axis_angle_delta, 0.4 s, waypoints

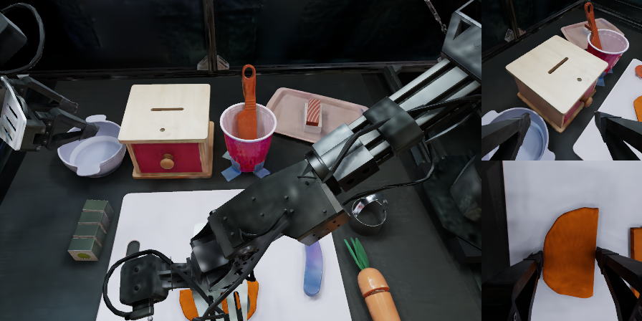R -138 -8 20, 4 15 -99, 99 12 5, 56. L 87 183 177, 49 -66 -57, -78 -62 5, 63. Camera -315 -37 537, 65 -3 -76, -4 -100 0

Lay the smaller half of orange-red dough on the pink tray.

right position: 0.0 -0.1 0.4; rotation: -0.88 -0.39 -0.27 0.8; gripper: 4.9
left position: 0.0 0.0 0.0
